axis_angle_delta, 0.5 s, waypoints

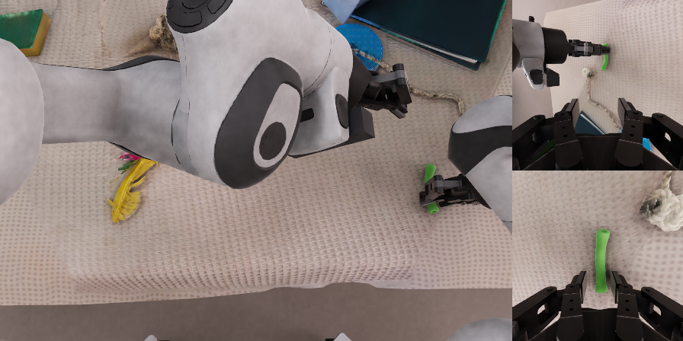R 322 -319 29, 6 34 -94, 1 -94 -34, 30. L 379 -183 227, 6 -58 -81, -4 81 -58, 46. Camera 109 -35 844, 30 0 -95, 0 -100 0

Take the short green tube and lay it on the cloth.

right position: -0.1 0.0 7.4; rotation: -0.02 0.98 0.18 0.4; gripper: 5.6
left position: 0.0 0.0 0.0; rotation: -0.05 1.00 0.07 0.1; gripper: 4.6
